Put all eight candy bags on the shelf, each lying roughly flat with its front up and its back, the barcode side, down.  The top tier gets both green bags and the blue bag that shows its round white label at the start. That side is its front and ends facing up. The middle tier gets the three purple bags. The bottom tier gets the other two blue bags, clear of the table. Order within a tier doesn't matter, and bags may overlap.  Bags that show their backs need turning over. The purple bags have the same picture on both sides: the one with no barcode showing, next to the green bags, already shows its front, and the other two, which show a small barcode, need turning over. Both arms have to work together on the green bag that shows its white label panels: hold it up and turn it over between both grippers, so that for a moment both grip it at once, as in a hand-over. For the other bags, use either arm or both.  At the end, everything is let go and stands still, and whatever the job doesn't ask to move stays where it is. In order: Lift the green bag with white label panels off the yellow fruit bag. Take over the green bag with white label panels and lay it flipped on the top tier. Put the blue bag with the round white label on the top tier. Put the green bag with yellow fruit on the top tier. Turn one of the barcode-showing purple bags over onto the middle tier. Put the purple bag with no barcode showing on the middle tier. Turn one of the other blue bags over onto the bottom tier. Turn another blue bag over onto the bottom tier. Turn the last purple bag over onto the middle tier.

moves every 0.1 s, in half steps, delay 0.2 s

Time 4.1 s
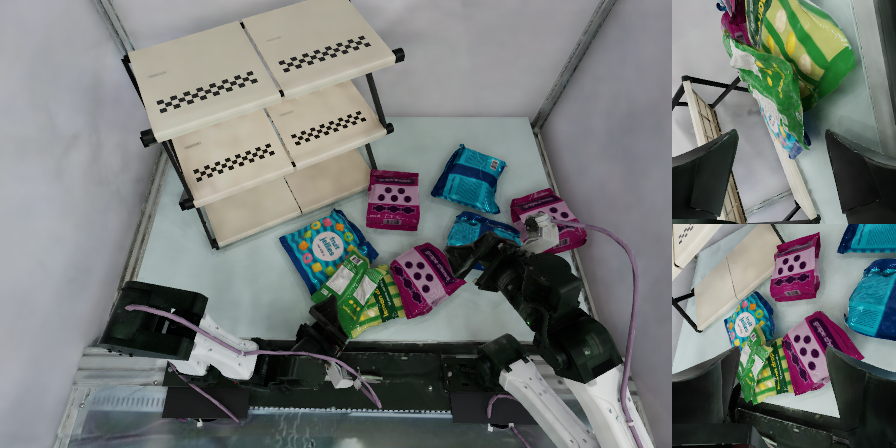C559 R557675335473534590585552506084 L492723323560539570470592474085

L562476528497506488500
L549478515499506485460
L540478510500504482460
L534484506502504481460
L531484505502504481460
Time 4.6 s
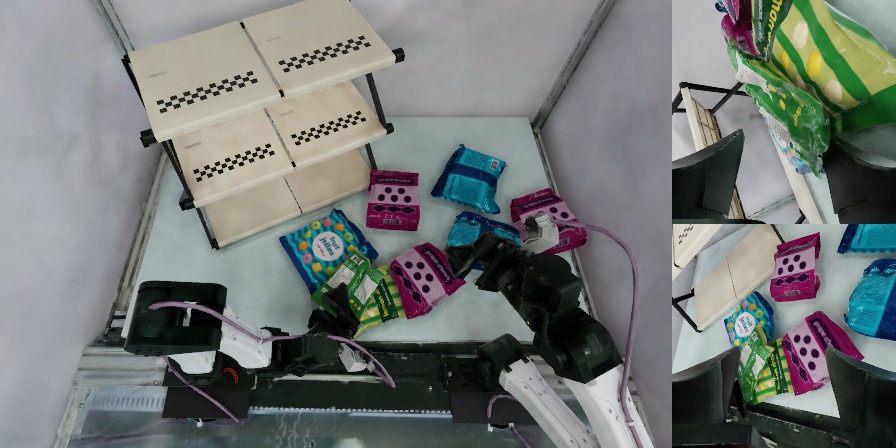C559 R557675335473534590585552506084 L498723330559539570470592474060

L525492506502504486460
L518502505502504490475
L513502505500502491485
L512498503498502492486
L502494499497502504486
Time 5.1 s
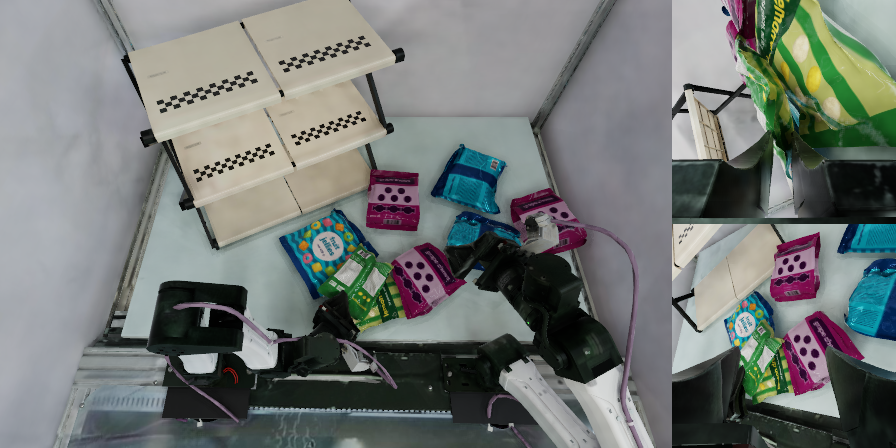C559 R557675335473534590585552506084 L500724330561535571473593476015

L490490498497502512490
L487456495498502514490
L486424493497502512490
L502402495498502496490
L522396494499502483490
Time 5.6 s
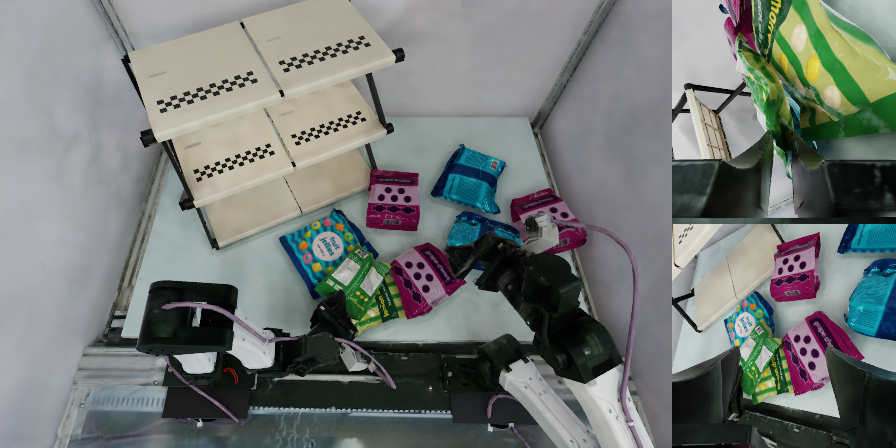C559 R557675335473534590585552506084 L498722330559538571469592477015

L524434495498502486490
L518466496497500495490
L513478499
L515474499498500492490
L518470500499500487490
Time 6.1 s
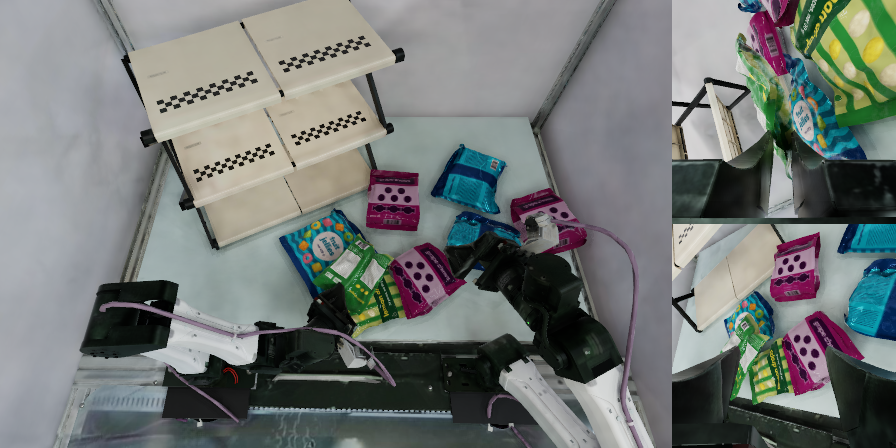C559 R557675335473534590585552506084 L498711329561536570471593477015

L520466500498500486490
L518470500498500486490
L513476500497500488490
L504488500499500494490
L502498499
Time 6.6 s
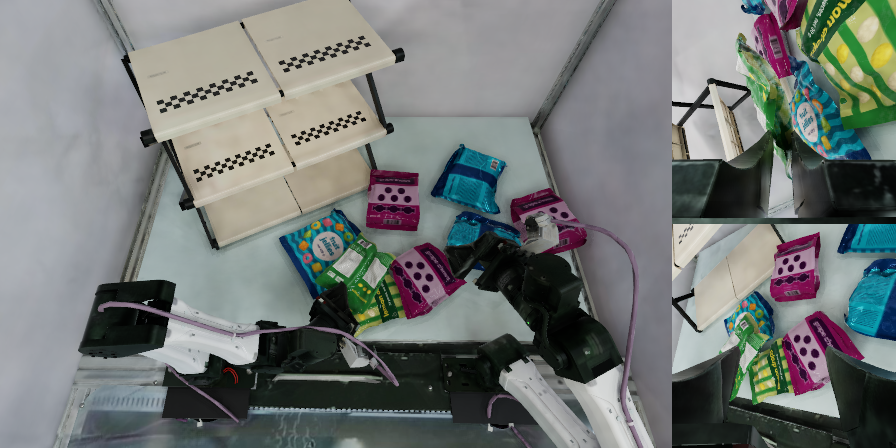C559 R557675335473534590585552506084 L499708329562535570474594477015

hold
hold
L507502497490508494490
L513502494483514488490
R483494497505484497500 L515496491466526474490
R466488494513466494500 L515492491453534465490
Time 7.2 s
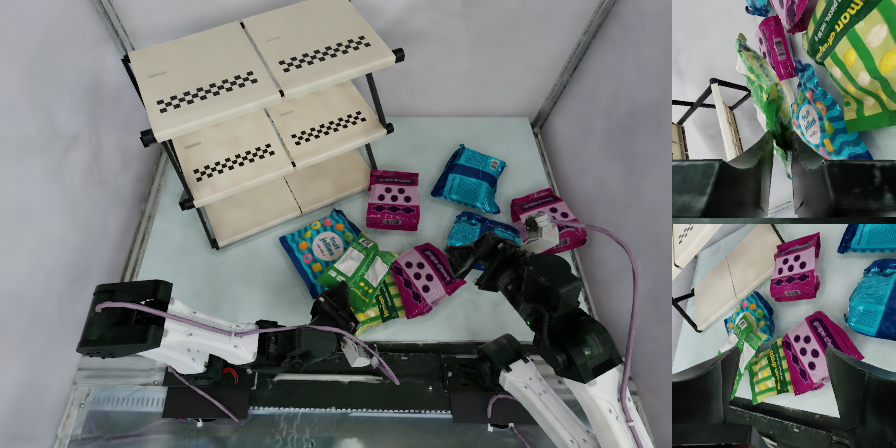C559 R557675335473534590585552506084 L500707329564534569476594475015

R446476494527444487500 L510482489431542453490
R432466497540424481500 L506482480415550447490
R417458502558406477500 L499476474401554445490
R407452504571394473500 L501468464393560442490
R395460507578386474500 L499460461390564445490
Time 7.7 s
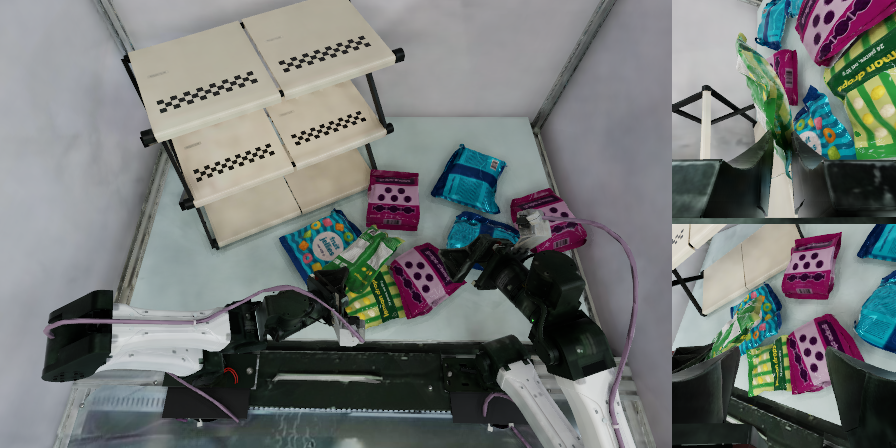C559 R553674335458529586584547525084 L501696333582526550503586449015

R390460505584382476500 L500438458388566445490
R389464504585382484500 L492418464394566448490
R394466501587384492500 L486412469399566455490
R408472506576394502500 L484430479415558465490
R421476506563400508500 L482444486430550473490
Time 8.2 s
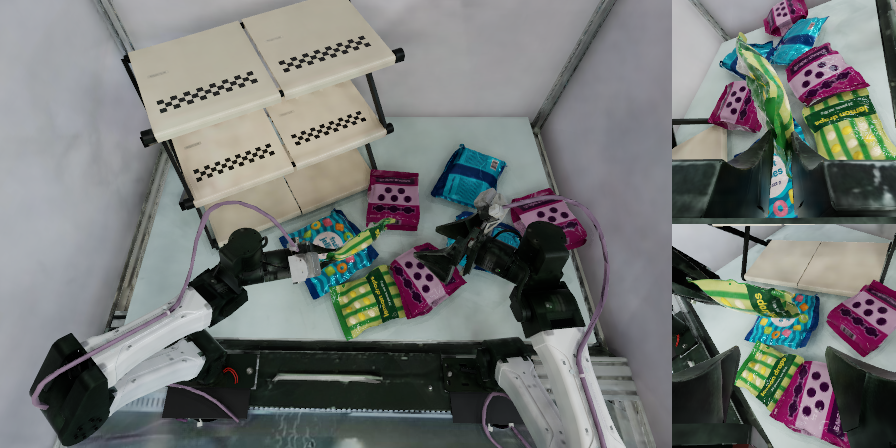C559 R537673340417512554555521580084 L495685339597513521515537408015

R434478515544422510500 L487464491455536484490
R441478521531440510500 L491478500473524490490
R438468518526464508500 L496488497487516495490
R434464515520480506500 L499496494493512499490
R435474504513488505500 L501502493496510500490
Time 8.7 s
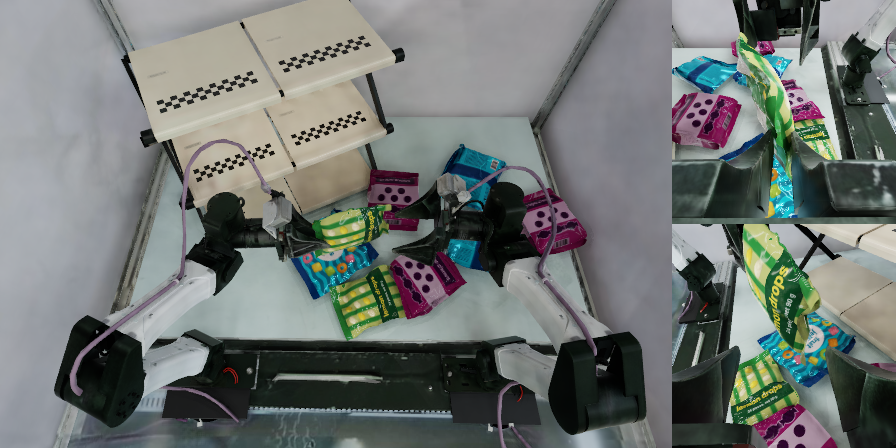C559 R523677348401503511511508599084 L492676342600501503503501400014

R443482505506496504500 L499502494497508499490
R458486504504498503479 L500504496498506501490
R469484504503500501479 L499506498
R482482504504500500460 L499508498
R489482505505500502460 L498506501
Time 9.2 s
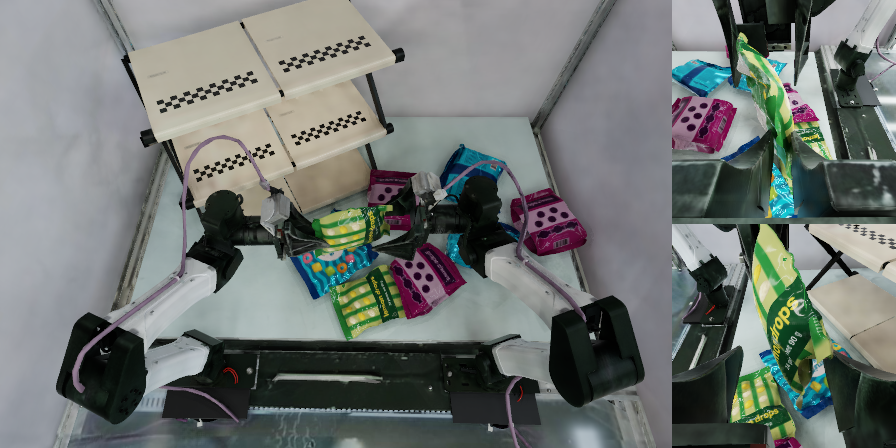C559 R513676347400501501501504600071 L492675342600500500500499400014

R494486505503500501460 L498504501
R494488501503498501462 L499504507
R494486501504498500467 L500504509
R494486501504498500467 L502502508
R494486501504498500467 L502504508
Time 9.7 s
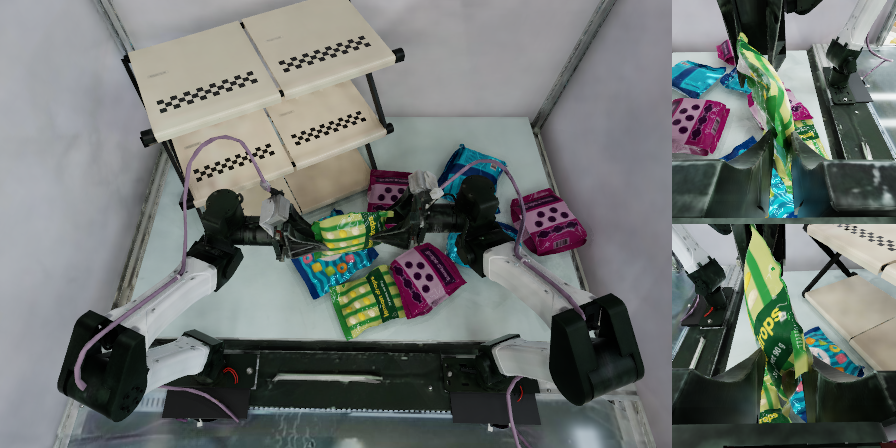C559 R512676347400501502502504600033 L492676340600500496496499400014

R493488499 L502504508
R495490498 L501506506
R495492498 L501508506
R495492498 L501508506
R495494498 L501508506
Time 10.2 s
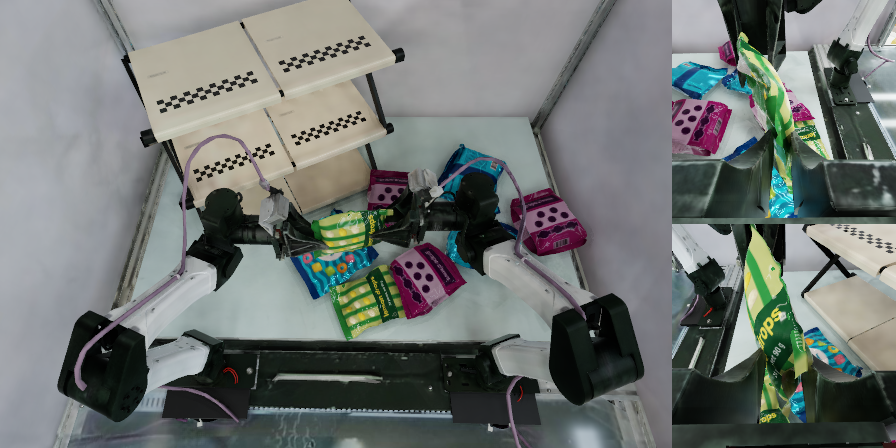C559 R512675348400501502502504600032 L492675341600500496496499400014

R496494497 L501508506
R496494497 L501508506
R496494497 L501506506
R496494497 L501506506
R496494497 L501506506
R496494497 L501506506
R496494497 L501506506
R496492497 L501506506
R496494497 L501506506498496501533
R496494497 L501506506498496501533
R496494495 L493506499498500501540
R504498505501502502472 L486504480498510501540
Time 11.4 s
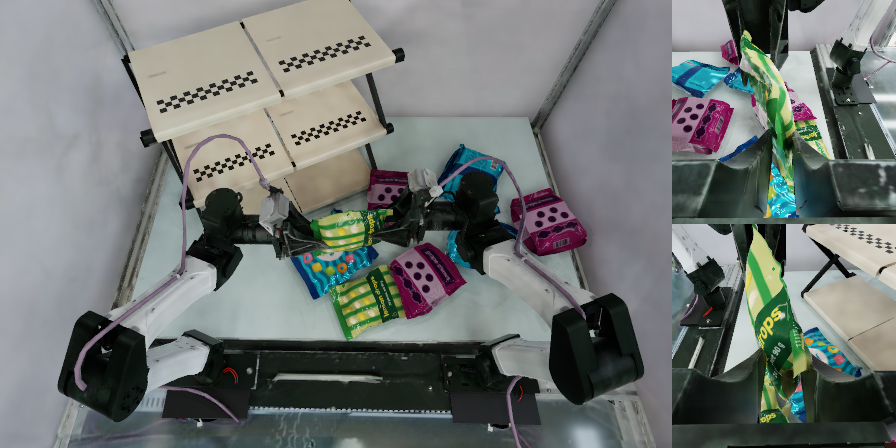C559 R511674348400501501501503600030 L492676342600500500500499400031

R508500507501504502473 L468506473494514501535
R508502507498504501473 L452508469489514501519
R511490506489506505490 L439520469473504499500
R515478508477510508490 L436534462458496500500
R529450515462518518490 L446562459433484498500
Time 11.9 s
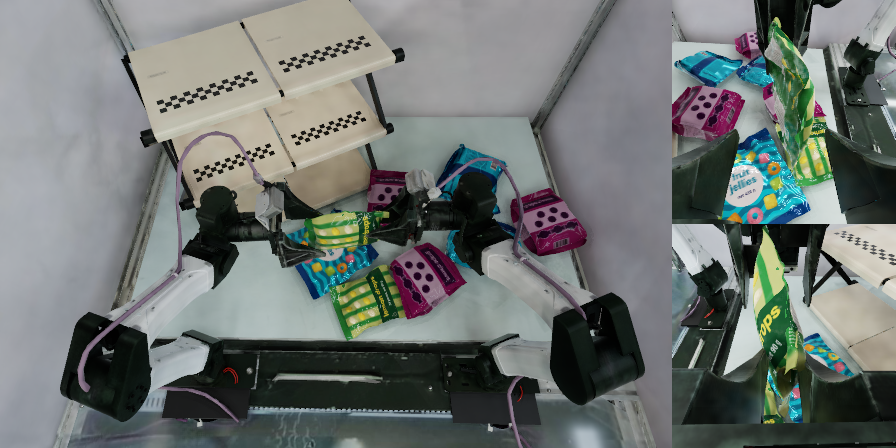C559 R510673347400500500500501600027 L487676346600501506506497400083

R537428518448524526490 L456578463413474494500
R549396530434530542490 L470594465397464489500
R555374538424534554490 L476600472387456485500
R549360552418532565490 L476598473385452481500
R541350565418532574490 L476594478386450478500
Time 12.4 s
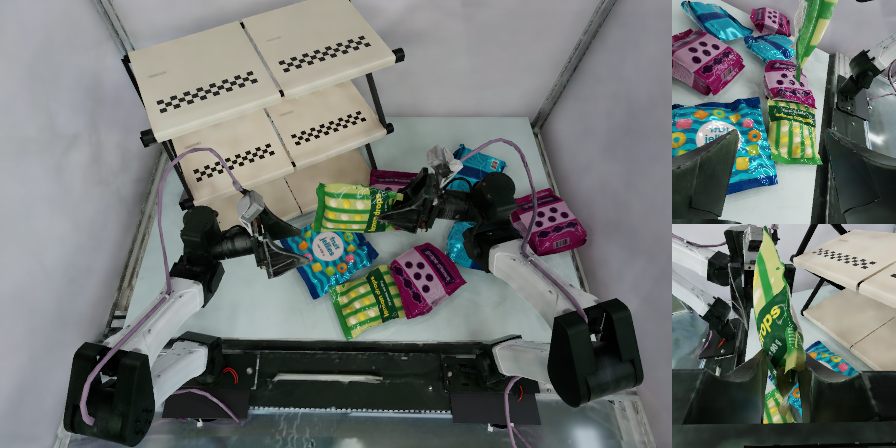C559 R516662352402489513510524596026 L478688344596506526526459412083

R521340578422528579490 L474592481389448475500
R511338594426528581490 L472590487390448472500
R497362616427528576490 L469584495393448471500
R487384628429530569490 L468576502400450470500
R474418647425534553490 L469564506415458474500
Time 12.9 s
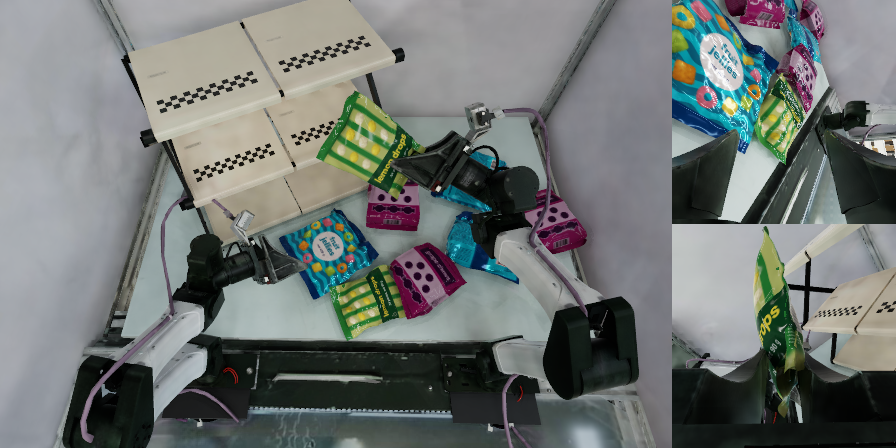C559 R521635364415464539507566575026 L472706343584522550542415468083

R466446662420540537490 L473556504427466477500
R457474668417546521490 L481536498449480482500
R450500671412550510490 L490522494466490485500
R448518662412550501490 L501506488483500488500
R448528653413550494490 L507496488492504488500
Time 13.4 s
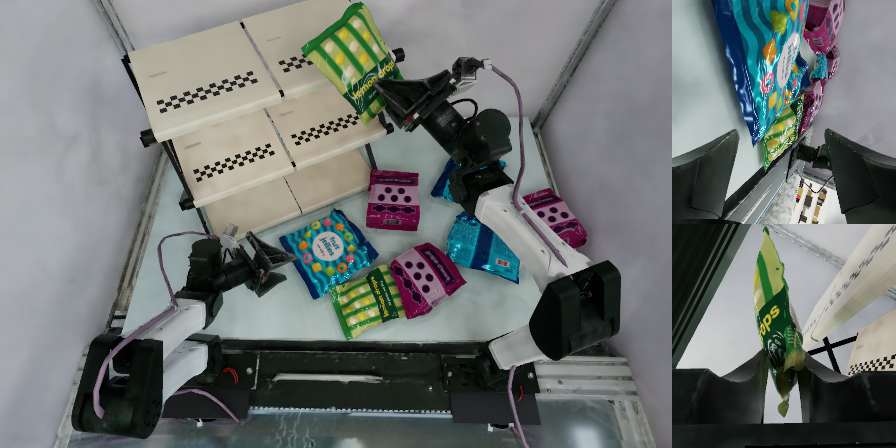C559 R512616388435462566495589545026 L465718347570540558536409520083

R453526626428544496490 L509490487497508488500
R459518601443536500490 L509488487499508489500
R473522564463524502490 L511488486499508489500
R479514541480516505490 L511484486499508489500
R491520518490508502490 L511486486499508489500
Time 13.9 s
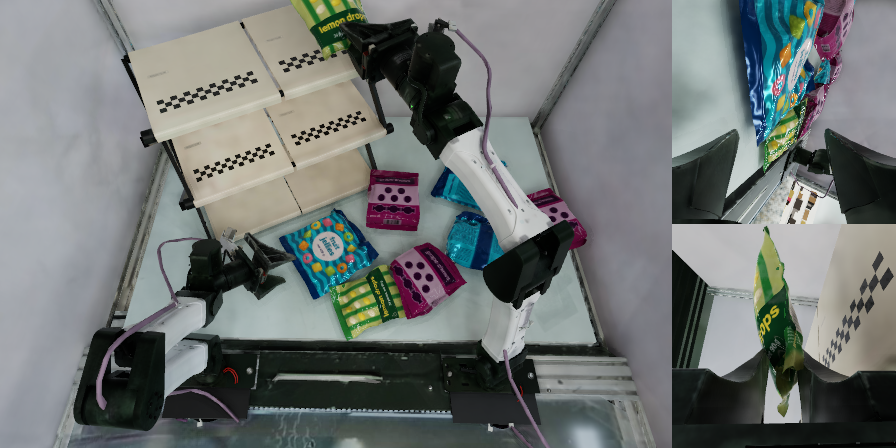C559 R500610413453489588498599511026 L465720347569543558535410526083

R495512503499504503490 L509486487502508490500
R496510495501500502490 L508490489503508492500
R495514494498500501490 L506492493503506496500
R497512488495500498517 L504498494
R499504485489500496517 L502504495
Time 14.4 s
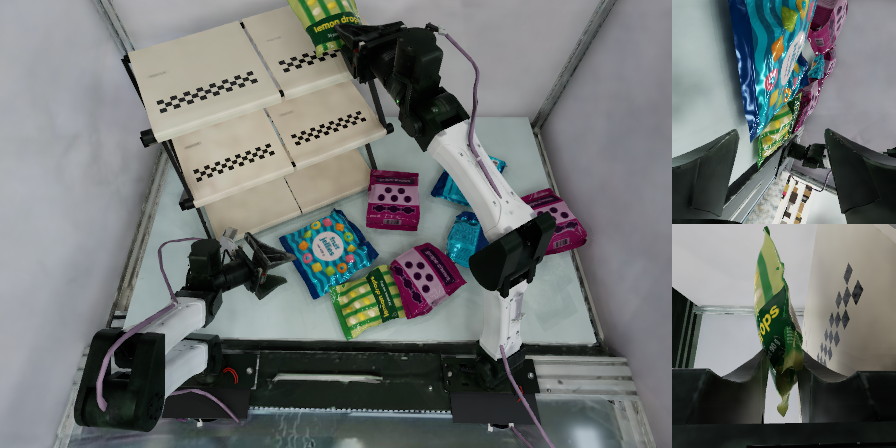C559 R499617418458497591499600502026 L466718346572540556531408525083

R499504483483500492526 L500506496
R499510483474500488512 L498508496
R495502489480498490513 L499506498
R492508497485498492507
R489526501486500493505
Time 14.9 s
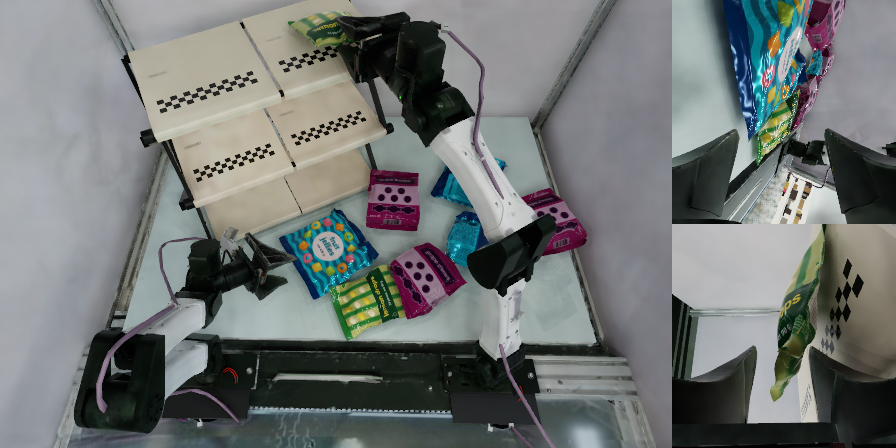C559 R500613416458501591500600498052 L466718345573539556531408525083

R487536501488498493500
R489532501490498494500
R489524501493498494500
R489520501494500496500
R489518501
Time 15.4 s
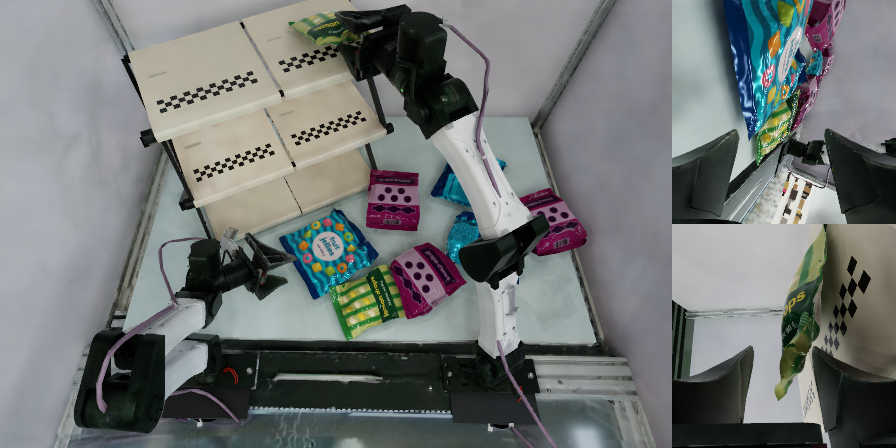C559 R500613416458506591502600494057 L466718345573539556531408525083

R491514500
R496508500
R498504501
hold
R502496499
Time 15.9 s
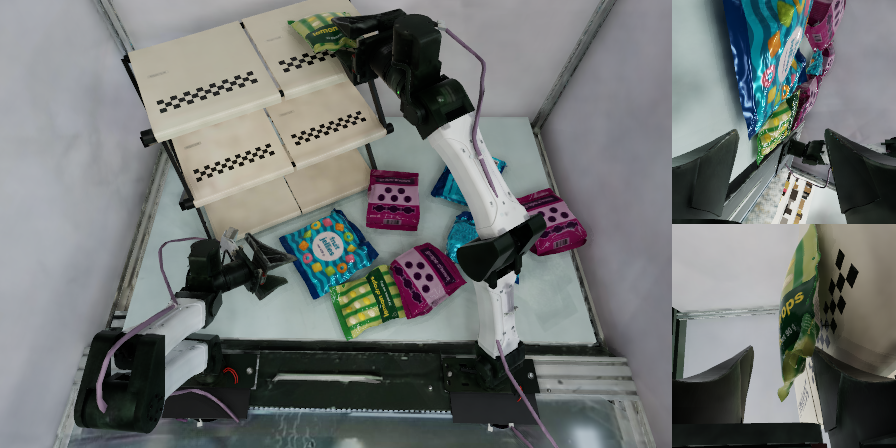C559 R498616416458509590503600491057 L466718345573539556531408524083

R502496499
R502496499
R502496499
R500496500
R499496498
R502496499
R502496499
R503490492504498503500 L503496512510500498500
R507486486506498504500 L506494522519498498500
R516484468506500504500 L508512527521498497500
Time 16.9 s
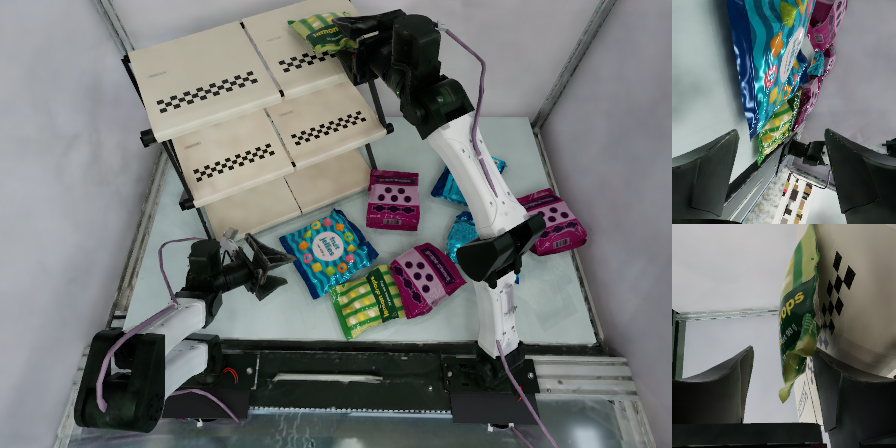C559 R498616416458509590503600491057 L466718345573540556531408525083

R529472444506500504500 L510520531522496496500
R541478419504500500500 L517524532515496495500
R551478401505500497500 L521516534511494495500
R564488388506500484526 L537496547512492497500
R576502385506500471526 L545502549502490499500
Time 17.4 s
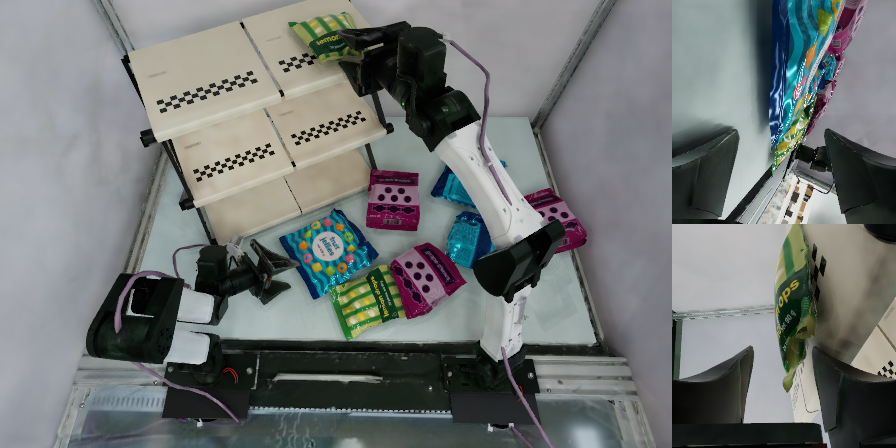C559 R501619410458511590504599489057 L467727347573541555531409526083

R591530389505500449519 L554506559496490502500
R603564394498500430500 L556508562495490503500
R620592402493500410500 L556510562495490503500
R633612407488500400500 L556510558495490503500
R644622410487498391500 L544508548495492503500
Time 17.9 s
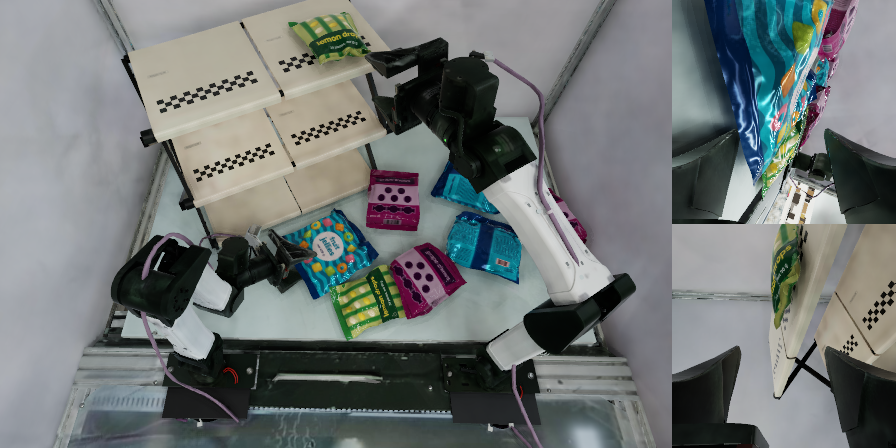C559 R515618387460515590522597494083 L478727354575538555530407523083

R646624407483494389500 L533504537497494504500
R644622408480488388500 L519504526500494500460
R645620410476486388500 L512504521503496496460
R644620410472482389500 L511500519506498493460
R641620409469480393500 L515482522514498487460
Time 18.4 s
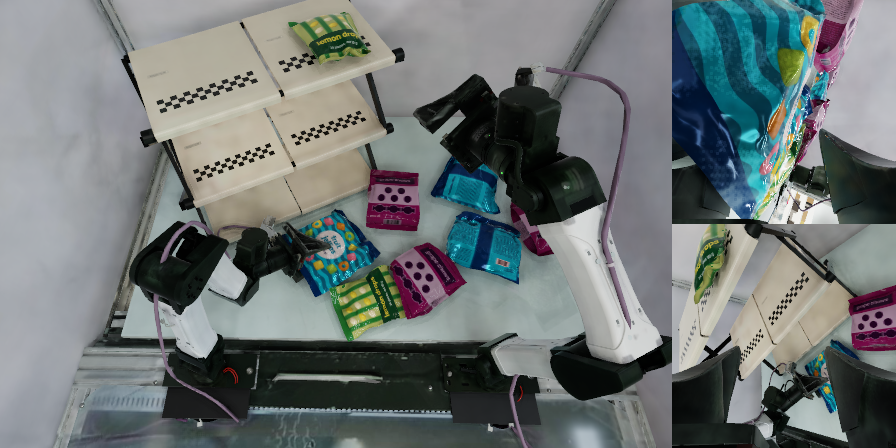C559 R541630371474534590570571493083 L485730360573540555532408525058

R636616409467478401500 L511490519509498491460
R629608408466478408500 L509502514506498493463
R608592420467480425500 L507500510502498495464
R589580431469480439500 L505498511502498495465
R561562451475486461500 L500498500492498502466
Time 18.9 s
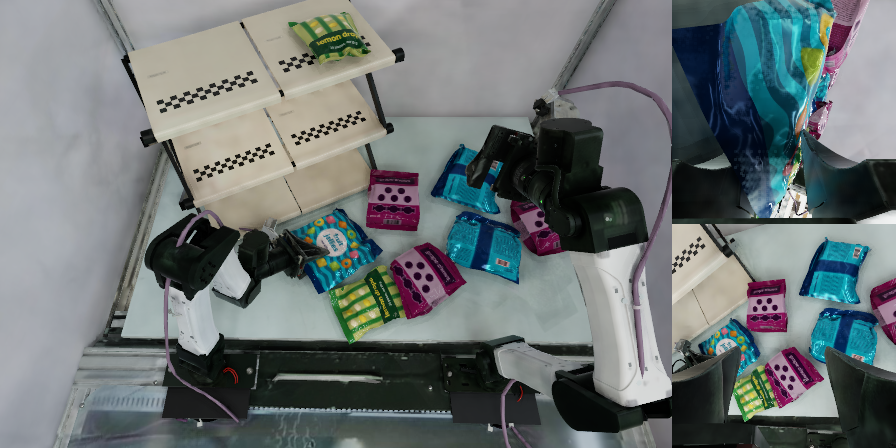C559 R566645356495553585597523491083 L486731361574537556529407522035

R541550465478492477500 L496498491483498506490
R518538476483492488500 L491464486481498507490
R506530484486494493500 L488430484483498506490
R500528487487494495500 L494402496496498497490
R500526487488494497500 L504378514516500488490
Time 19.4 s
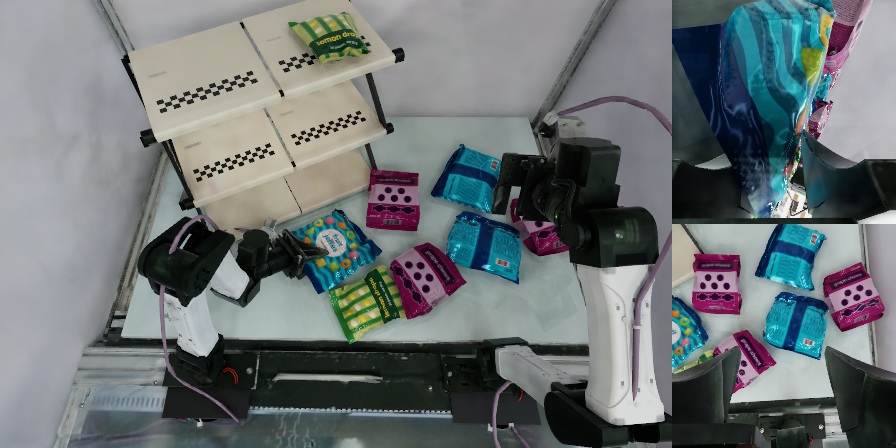C559 R577650350505559580600502492083 L485730359573542555531409527035

R500526487488494497500 L512394525524502484490
R499526487487494500500 L515412533524502484490
R499522489488496499500 L517420536524502484490
R499514494491498500500 L519416540527502483490
R499510498 L520410543532502483490
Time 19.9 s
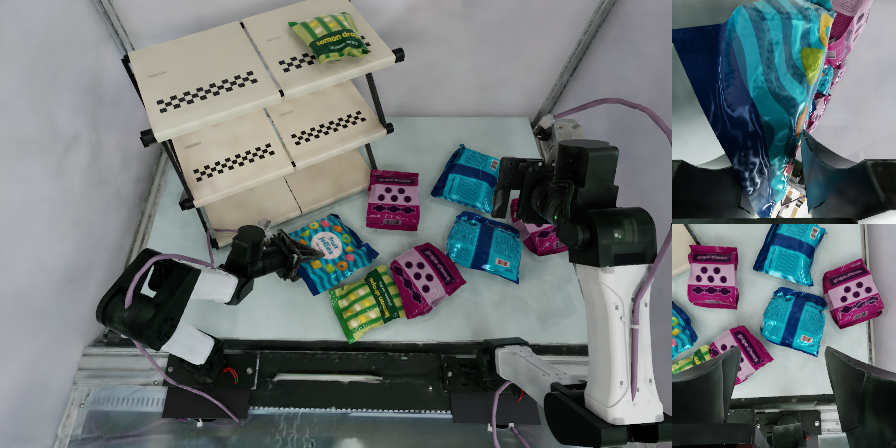C559 R577652349504562579600501494083 L483725355571548552534413534035

R500506500 L521406545534502482490
L521410541532502483490
L517426527526502485490
L511450515518502487490
L507474506512502492490
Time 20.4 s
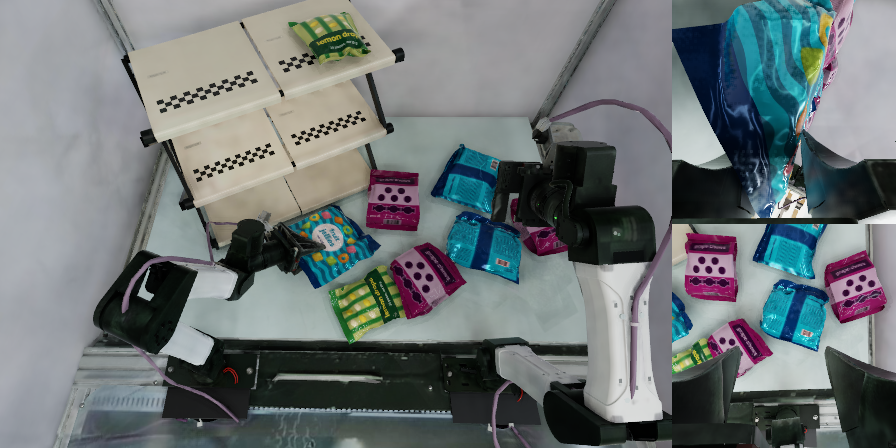C559 R577654348503564576600500495083 L484719359572543555532410529035

L505488502506502495490
L503494501
hold
L499506498
L499508498
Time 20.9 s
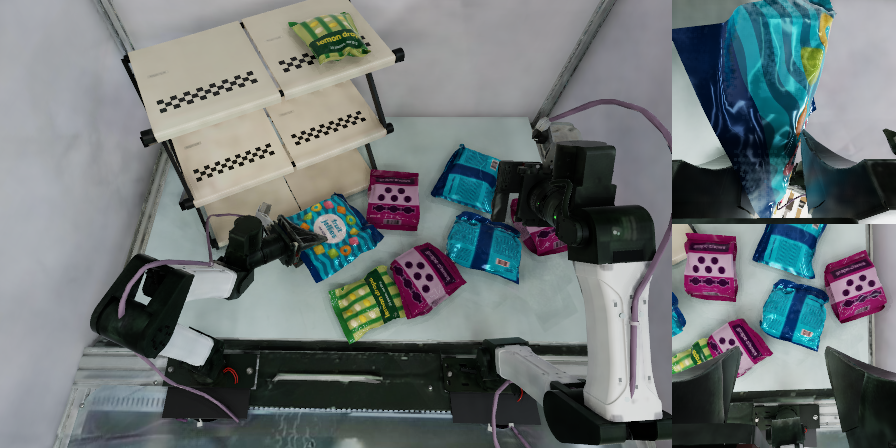C559 R577654348504565576600500495083 L485713360574535557528406521035

L499510498
L498512496
L498512496
L498512496
L498510496
L498510496
L498508496
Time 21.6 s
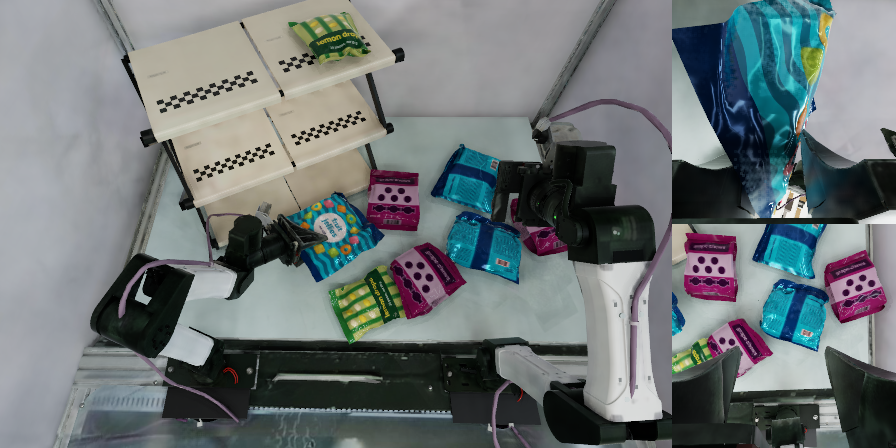C559 R577654348504565576600500495083 L485713361574535557528406521034

L498508496
L497496499499494498490
L498484501502490495490
L499456498508480489490
L502422495517472485490
L507376486534466478490
L506344484543458473490
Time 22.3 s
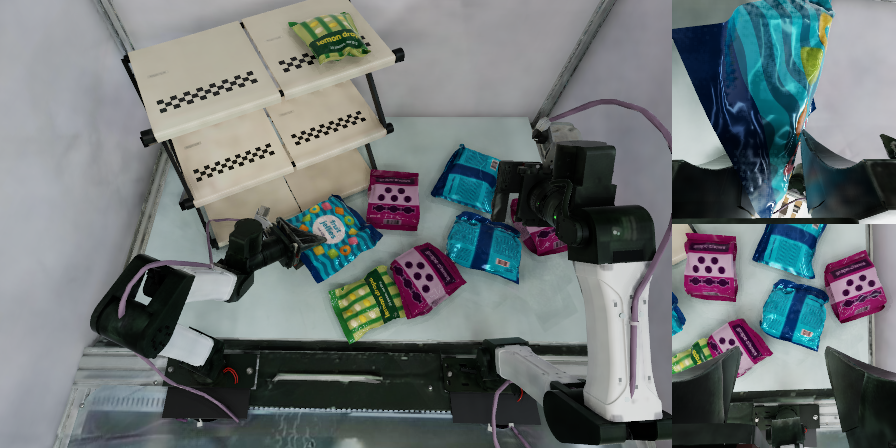C559 R577654348504565576600500495083 L485714360572536560526407524034

L503334483547454473490
L499334483546452476490
L491340491543450484490
L487340500541450489490
L480324518542448496490
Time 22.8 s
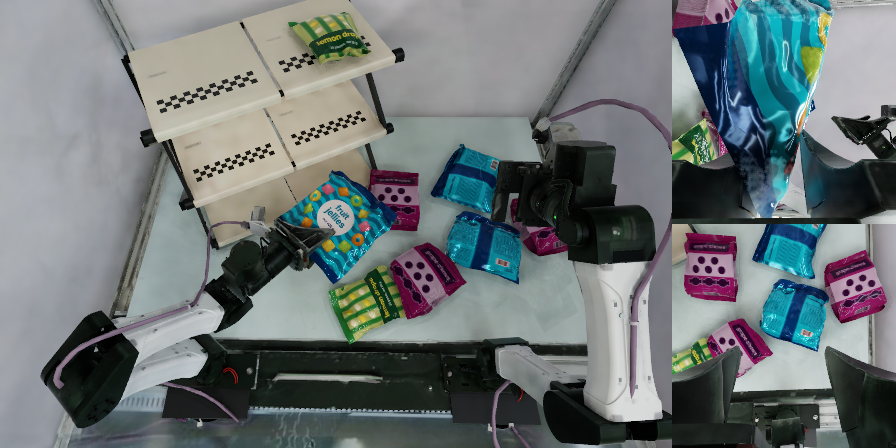C559 R577654348504565576600500495083 L491686351567505574508400499033

L473300528545448497490
L464294537541448498490
L457300540536448501490
L450326552520448504490
L448350564506450508490
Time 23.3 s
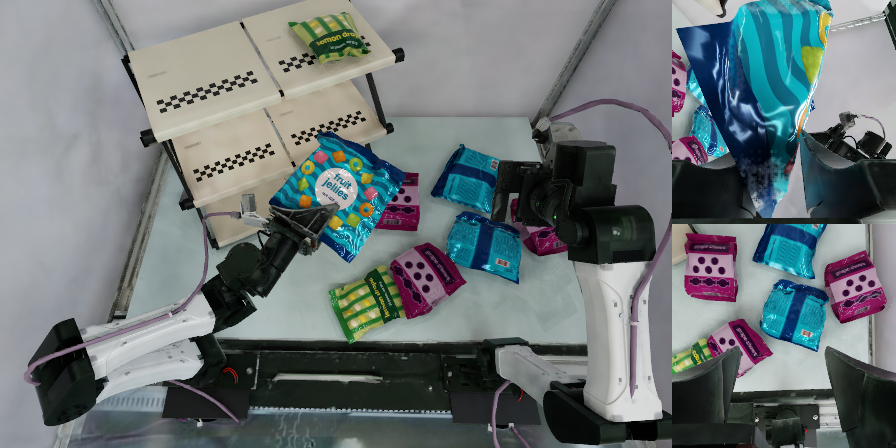C559 R577654348504564576600500495083 L493656351550483585507403477033

L442384587485450511490
L436412603473450513490
L421438619460446508490
L417456623451448503490
L416476626444450498490
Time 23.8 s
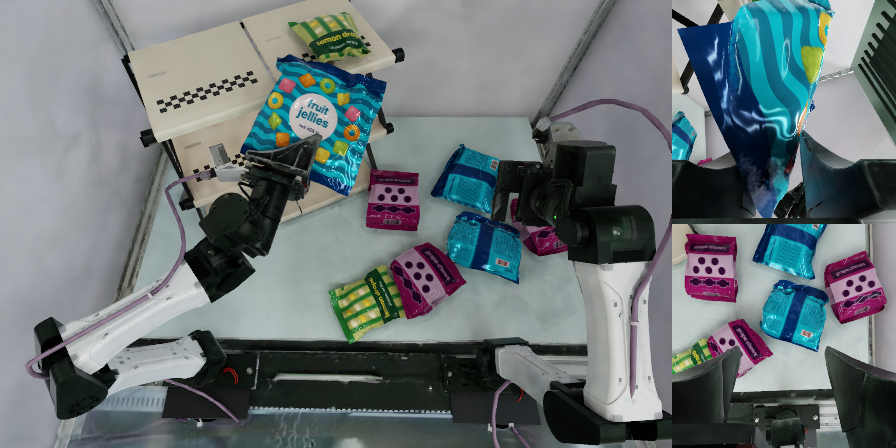C559 R577654348504564576600500495083 L484626365525479595512404476033

L411490626440452495490
L409502622442452490490
L408508619443454487490
L419508600456460486490
L429504580466464485490
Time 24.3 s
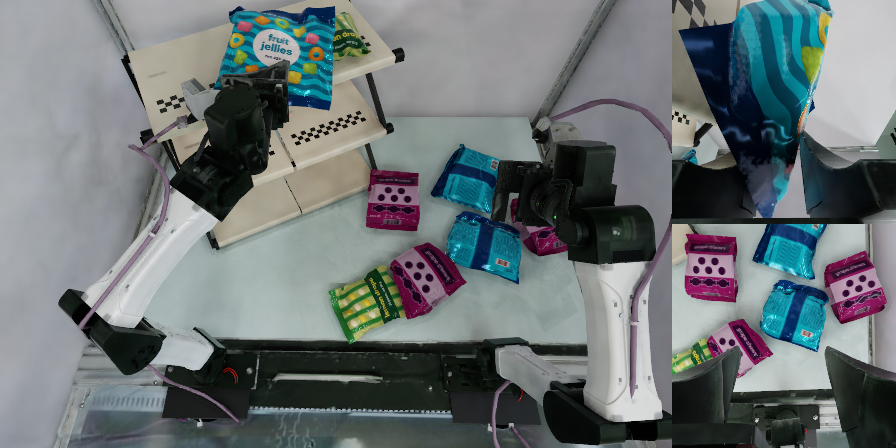C559 R577654348504564576600500495083 L471615393495506600509401506032

L448510544481474487490
L462506522493482490490
L471514498499488494490
L472512491504490498490
L472514487503490501490
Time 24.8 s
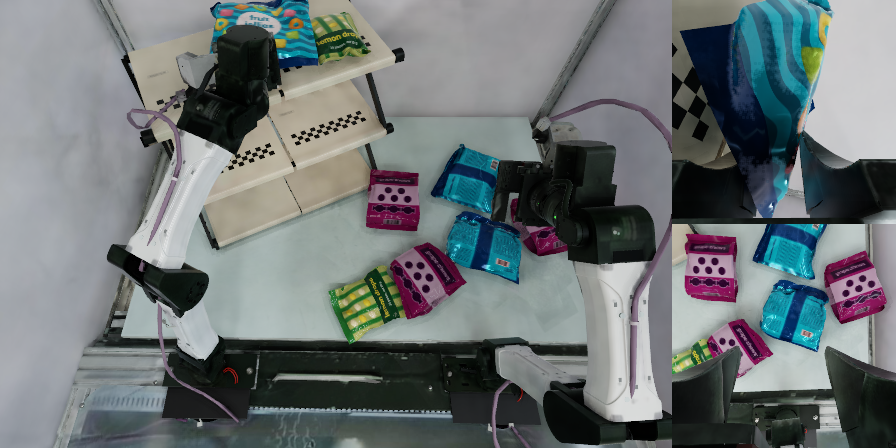C559 R577654348504564576600500495083 L464617410481522596498402522032

L469492477504492500490
L468482473502492504514
L468484475500492504513
L468482475500492504522
L469492477494492507511
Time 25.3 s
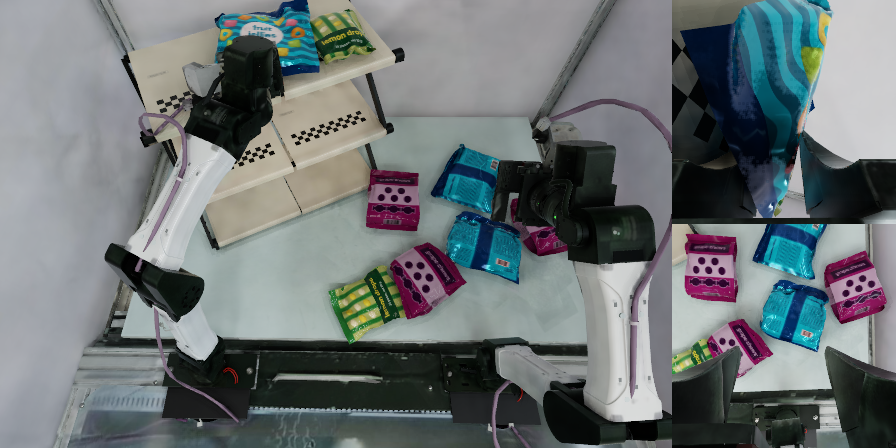C559 R577654348504564577600500495083 L464621411481522596496402521038

L470496479494492507513
L473506480491492509507
L473510480491492509505
L473514480489492510500
L473514480489492510500
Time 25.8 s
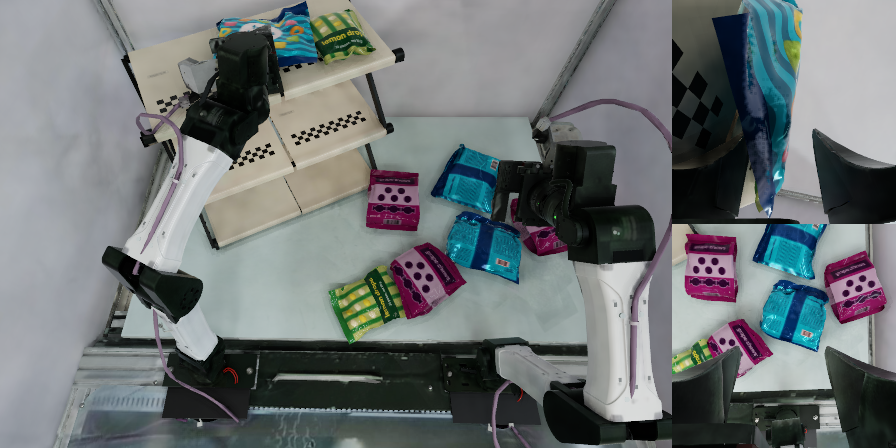C559 R577654348504564577600500495083 L464618411481518597494402517059

L473516480487492510500
L474516481487492510500
L476516482488492508500
L480514485490494507500
L487510491494496505500
L494508496495498504500
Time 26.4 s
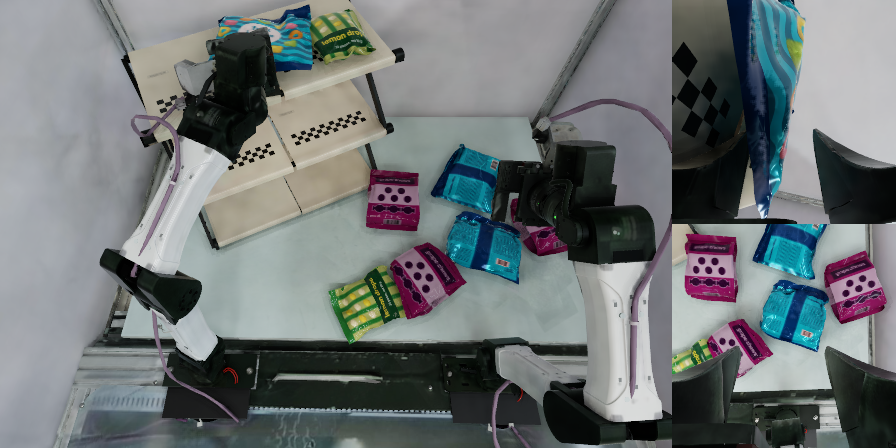C559 R577654348504564577600500495083 L462618409479520596495402520060

L500508500
L504508503
L504508505
L504508505
L504508505
